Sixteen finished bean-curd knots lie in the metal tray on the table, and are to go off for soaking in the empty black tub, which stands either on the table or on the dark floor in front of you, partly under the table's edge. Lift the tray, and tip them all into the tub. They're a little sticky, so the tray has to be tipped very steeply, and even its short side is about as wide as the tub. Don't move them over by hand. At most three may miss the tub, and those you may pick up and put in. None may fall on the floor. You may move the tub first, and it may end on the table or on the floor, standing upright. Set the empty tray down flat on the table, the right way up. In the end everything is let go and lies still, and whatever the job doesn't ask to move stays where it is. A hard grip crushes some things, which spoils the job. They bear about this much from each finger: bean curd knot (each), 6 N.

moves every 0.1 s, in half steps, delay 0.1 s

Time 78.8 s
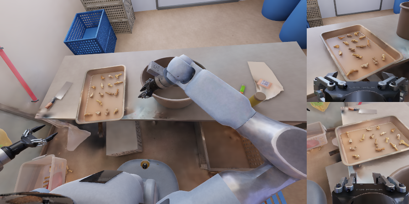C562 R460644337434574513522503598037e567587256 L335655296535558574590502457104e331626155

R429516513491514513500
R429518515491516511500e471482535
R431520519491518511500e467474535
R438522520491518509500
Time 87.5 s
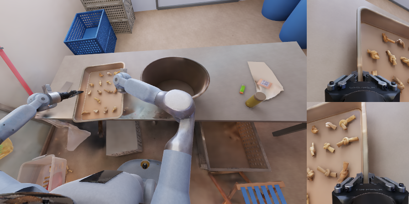C562 R415693380465585539594535507012e512610298 L332693380525573563592463507012e308602250

R525416526506502503490 L527410528508500499490
R518442518e520494494 L518438520
R512458515e514504497 L514454517
R505478510 L507472509
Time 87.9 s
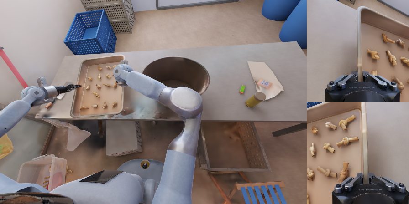C562 R419680383465584541593535508012e517605297 L336680384525572565593463506012e307600248

R503486508 L505482508e502488502
R503488506 L503484508e502488502
R503488506 L503484508
R503488506 L503486508
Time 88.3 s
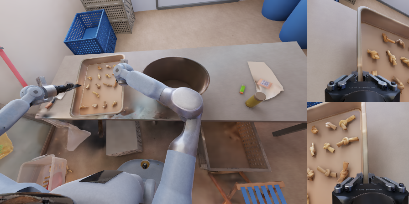C562 R420679383464584541593536508012e517606297 L336678384524572565593463507012e308598249

R501490506 L503488506
R500492504 L500492504
R500494504 L500492504
R500496502 L500494504
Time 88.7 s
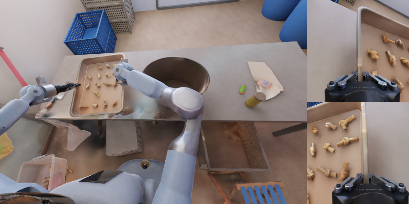C562 R420679384464584542593536508012e517606297 L336677384525571565592462506012e308598249

hold
hold
hold
R502492504 L504490504
R507484505 L507484505502500502490
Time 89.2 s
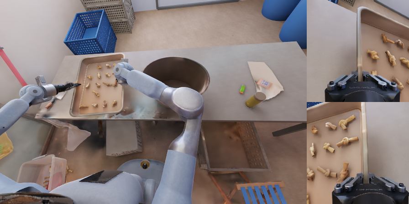C562 R420678384464584542593536508012e518605297 L337677385525571566592462506012e308598249

R517466510502500502490 L517464510
R525454514504500502490 L526448516502502502490
R538434520506502503490 L539424524506502503490
R547424524506502503490 L547412528507502505490
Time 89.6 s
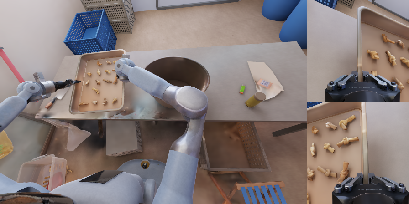C562 R424670386463582544593537508012e521602296 L340668387524570567593463505012e308596250

R555416527506502503490 L557402531509502505490e514460521
R557412527506502503490 L559400532509502505490e518454522
R559414524508502503490 L559400530509504505490
R558416520509504505490 L559400528509504505490
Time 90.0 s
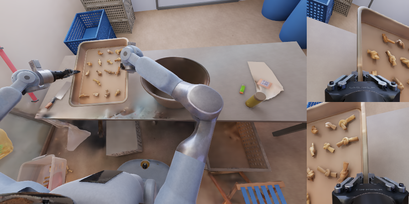C562 R433656391462579547592539509012e527597293 L350651393523568570594465503012e310590253

R562418518509504505490 L563402526509504505490
R566418518509504505490 L567400526509504505490
R566422518509504505490 L567402526509504507490e531446527
R566424518511504505490 L569404525511504507490e537442527
